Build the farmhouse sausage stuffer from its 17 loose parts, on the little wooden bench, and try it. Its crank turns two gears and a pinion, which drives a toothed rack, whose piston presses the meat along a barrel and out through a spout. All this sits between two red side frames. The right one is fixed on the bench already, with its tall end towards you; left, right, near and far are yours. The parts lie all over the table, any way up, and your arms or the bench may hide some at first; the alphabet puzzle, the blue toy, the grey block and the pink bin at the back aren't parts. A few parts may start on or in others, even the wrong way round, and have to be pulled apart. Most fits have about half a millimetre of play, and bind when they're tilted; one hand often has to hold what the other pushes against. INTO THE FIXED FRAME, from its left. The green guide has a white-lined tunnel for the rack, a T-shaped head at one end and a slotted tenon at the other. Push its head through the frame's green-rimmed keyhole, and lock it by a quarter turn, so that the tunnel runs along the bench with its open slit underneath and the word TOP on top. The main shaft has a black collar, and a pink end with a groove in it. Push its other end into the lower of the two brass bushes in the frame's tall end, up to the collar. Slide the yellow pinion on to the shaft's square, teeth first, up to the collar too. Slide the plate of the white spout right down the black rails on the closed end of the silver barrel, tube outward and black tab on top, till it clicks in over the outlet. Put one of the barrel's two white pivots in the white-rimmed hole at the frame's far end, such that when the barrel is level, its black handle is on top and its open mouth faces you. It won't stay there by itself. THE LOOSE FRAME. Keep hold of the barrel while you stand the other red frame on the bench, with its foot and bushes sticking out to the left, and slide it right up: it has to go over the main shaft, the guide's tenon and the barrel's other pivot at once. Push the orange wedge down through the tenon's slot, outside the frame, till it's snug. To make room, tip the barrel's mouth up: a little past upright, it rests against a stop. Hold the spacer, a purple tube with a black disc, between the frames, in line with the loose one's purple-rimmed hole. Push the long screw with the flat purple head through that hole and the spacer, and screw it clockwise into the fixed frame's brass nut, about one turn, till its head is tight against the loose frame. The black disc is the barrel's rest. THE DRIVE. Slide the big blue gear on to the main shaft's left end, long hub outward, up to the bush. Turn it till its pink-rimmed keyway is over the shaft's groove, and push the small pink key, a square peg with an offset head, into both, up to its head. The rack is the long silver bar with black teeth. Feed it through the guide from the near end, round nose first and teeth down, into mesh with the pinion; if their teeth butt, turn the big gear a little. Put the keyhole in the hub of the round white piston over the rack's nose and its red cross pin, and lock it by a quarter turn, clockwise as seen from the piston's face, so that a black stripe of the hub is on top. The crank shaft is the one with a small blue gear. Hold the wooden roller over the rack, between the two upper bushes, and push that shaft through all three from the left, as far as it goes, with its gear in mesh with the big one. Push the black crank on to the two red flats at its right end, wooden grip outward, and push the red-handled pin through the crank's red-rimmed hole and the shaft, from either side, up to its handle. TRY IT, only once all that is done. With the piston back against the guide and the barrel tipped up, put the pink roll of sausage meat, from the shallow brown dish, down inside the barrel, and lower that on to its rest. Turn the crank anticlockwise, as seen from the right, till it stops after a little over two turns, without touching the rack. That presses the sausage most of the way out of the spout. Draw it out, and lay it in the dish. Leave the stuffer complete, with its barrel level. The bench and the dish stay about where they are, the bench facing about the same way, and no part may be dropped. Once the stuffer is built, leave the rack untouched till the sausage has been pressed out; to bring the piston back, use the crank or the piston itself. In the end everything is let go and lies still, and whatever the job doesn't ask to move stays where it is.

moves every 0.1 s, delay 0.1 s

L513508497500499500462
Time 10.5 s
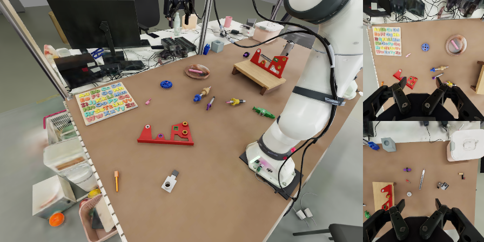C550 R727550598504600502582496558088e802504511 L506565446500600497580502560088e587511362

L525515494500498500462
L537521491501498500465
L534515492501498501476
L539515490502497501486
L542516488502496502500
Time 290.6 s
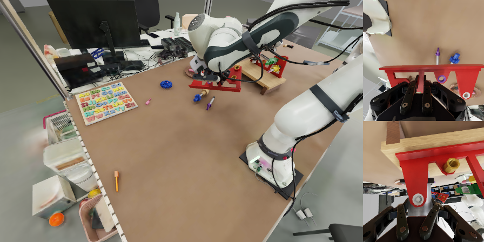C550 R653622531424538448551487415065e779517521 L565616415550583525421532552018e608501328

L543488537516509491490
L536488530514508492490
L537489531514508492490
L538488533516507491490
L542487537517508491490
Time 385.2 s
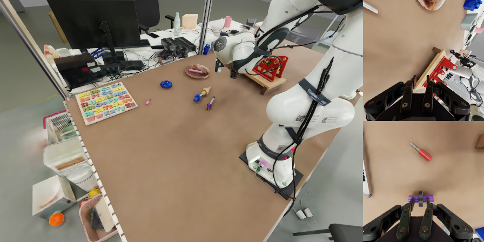C550 R677659603486597519419500441038e773533540 L607631468559565548513434574035e607506360

R501501499 L471505471513517519500
L472505471512517519500
L473505471512517518500
L474504470512518518500
L474505469511518518500
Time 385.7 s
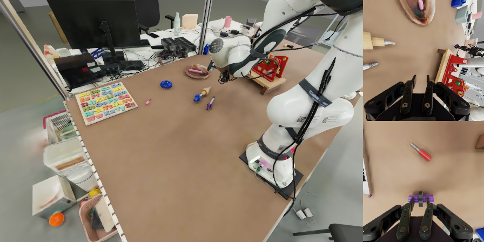C550 R677659603486597519419500441038e773533540 L594636459551572546545432558035e605505358

L475504469511519518500
L476504469510519517500
L477503469510520517500
L478503468509520517500
L478503468509520517500
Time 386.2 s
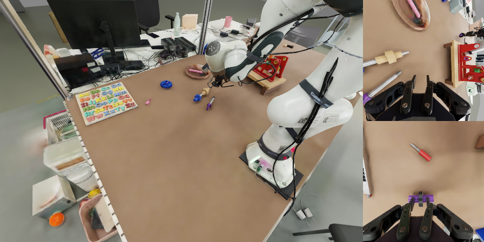C550 R677659602486597519419500441038e773533540 L581642448543579544572440537035e603504355

L480503468508520516500
L480503467508521516500
L481502467507521515500
L482502467507521515500
L483502467507522515500
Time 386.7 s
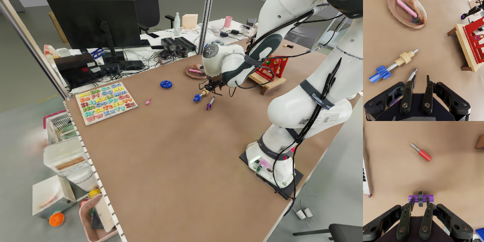C550 R677659602486597519419500441038e773533540 L570646436536584540589457511035e602504352

L484502467507522515500
L484502467507522515500
L485502467506522514500
L492499477505516510500
L493499479504515509500
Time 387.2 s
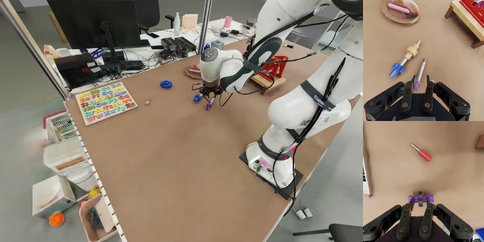C550 R677659602487597519419500441038e773533540 L561650425528589536596476484035e600503349

L494498481504515508500
L494499480504514508500
L497497485504510505500
L499497487503509504500
L500497489503508504500
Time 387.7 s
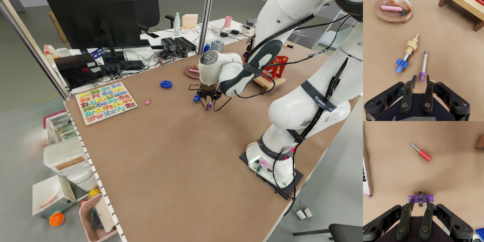C550 R677659602487597519419500441038e773533540 L557651418524591535594487468035e600503347

L500497490503508504500
L500497490503507504500
L501496490502507503500
L501496490502507503500
L501496490503507503500
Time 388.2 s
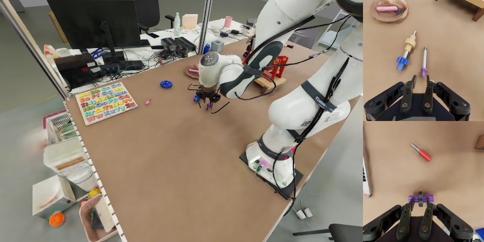C550 R677659602487597519419500441038e773533540 L554652415522592534591493460035e599503346

L502496493503505502500
L504495495502503501500
L505495497
L505495499
L505495499
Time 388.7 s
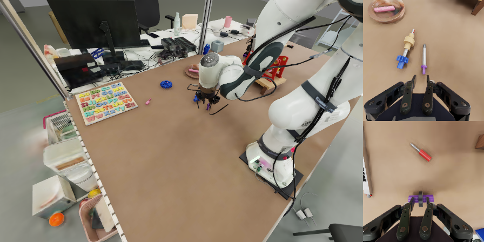C550 R677659602487597519419501441038e773533540 L553653413521592533590496456035e599503345

L505495499
L505495499
L505495499
L505495499
L505495499
L504496499
L503497499
L502498500
hold
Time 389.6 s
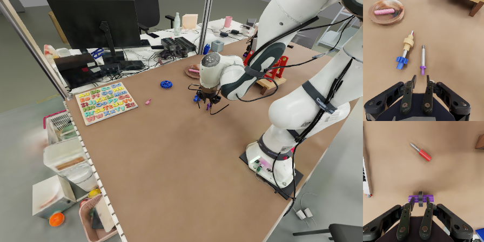C550 R677659602487597519419501441038e773533540 L554651413521591534589496455035e600502343

hold
hold
hold
R501501499500500499462
R501501499500500499462
R501501499500500500464
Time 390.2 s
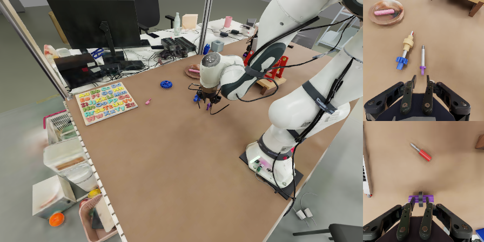C550 R677659603487597519419501441031e773533539 L555651413521591534589496455035e600502343

R499501499500500500474
R499501499500500500484
R500501499500500500488
R500501499500500500488
R500501499500500500488
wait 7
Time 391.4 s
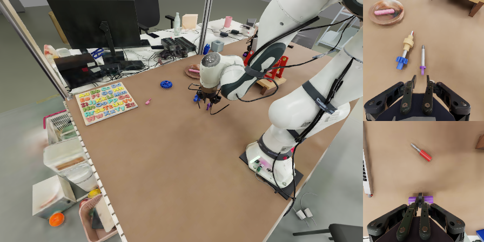C550 R677659603487597519419501441012e773533539 L554651413521591534589496455035e600502343

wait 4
L504512504502501501500
L506522507503501502500
L507529509503502503500
L504529506501502504500
L500529506499502504500
